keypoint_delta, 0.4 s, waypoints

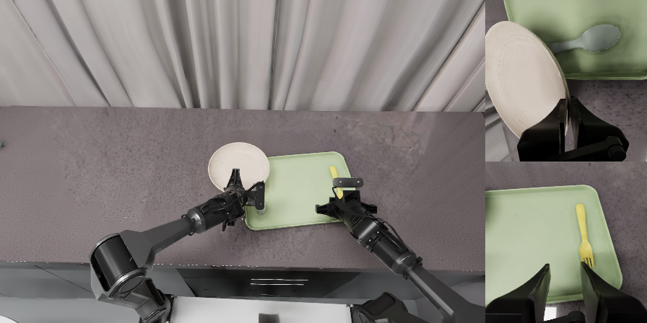R 279 783 396, 1 71 70, 100 -2 1, 33. L -22 804 427, 6 82 57, -8 57 -82, 5. Camera 878, 0 83 56, 100 0 0

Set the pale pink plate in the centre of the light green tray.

R584494487495502498504503496 L575503486524497501531503491
